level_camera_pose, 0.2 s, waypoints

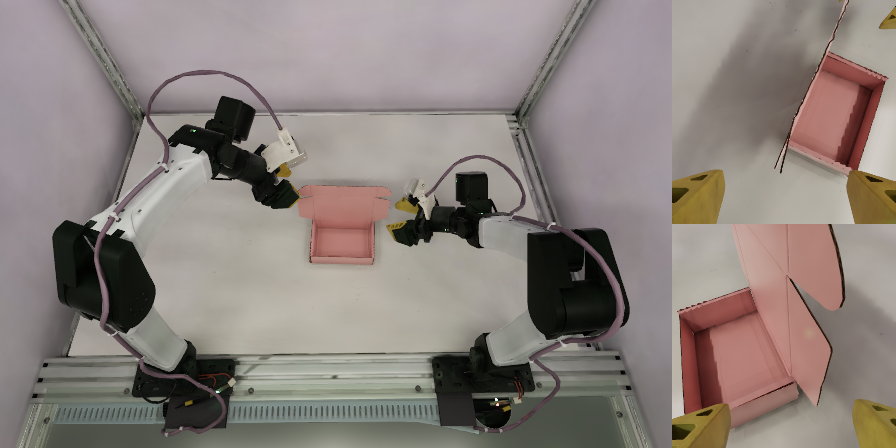R 137 756 444, -84 45 32, 40 10 91, 61. L -95 659 465, 62 76 19, 37 -6 -93, 61. Camera 852, 0 87 49, 100 0 0
R534689361416545532540510591061 L476665366562576519537494407061

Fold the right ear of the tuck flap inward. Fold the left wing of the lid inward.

R530691363417545533541509591062 L479668367562576519535494407062
